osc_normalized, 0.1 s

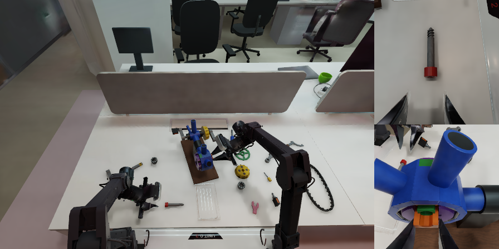R 345 -57 150, -21 83 -51, 97 26 1, 25. L 172 204 48, 1 -64 -77, -100 -1 -1, 37. Camera -120 72 890, 67 0 -74, -1 -100 0

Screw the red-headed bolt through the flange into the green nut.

[0.000, 0.000, 0.000, 0.000, 0.000, 0.000, 1.00, 0.001, -0.002, 0.003, 0.000, 0.000, 0.000, 0.12]
